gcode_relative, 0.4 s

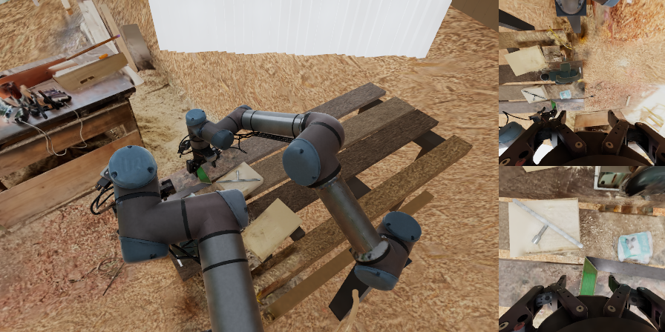R 684 75 60, 1 0 -100, -9 100 0, 88. L 371 362 406, 44 0 -90, 3 100 1, 88. Camera -153 377 1056, 56 -36 -74, -54 -84 0

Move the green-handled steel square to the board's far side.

T1 G91 G1 X2.9 Y3.5 Z-1.8 A0.1 B0.0 C-2.1 S87.3
